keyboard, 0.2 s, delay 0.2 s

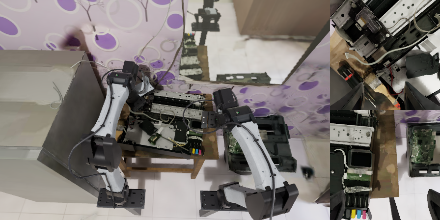R 216 739 408, 4 90 43, 100 0 -8, 98. L -134 748 509, 8 96 27, 65 15 -74, 50. Camera 965, -1 84 53, 100 1 0

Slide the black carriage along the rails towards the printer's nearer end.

R> a13 f13 L> d15 f15 w13 k1 e8 j3 x1
